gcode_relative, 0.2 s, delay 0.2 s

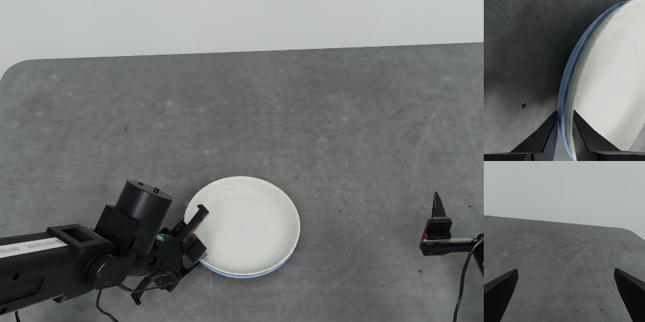R 243 -328 157, 98 -15 -12, -14 -98 13, 90. L 250 68 37, 32 -49 -81, 46 -67 58, 12. Camera -33 28 615, 63 -6 -77, -10 -100 0

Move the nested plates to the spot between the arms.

T2 G91 G1 X0.0 Y0.2 Z-4.0 A0.0 B0.0 C0.0 S0.0
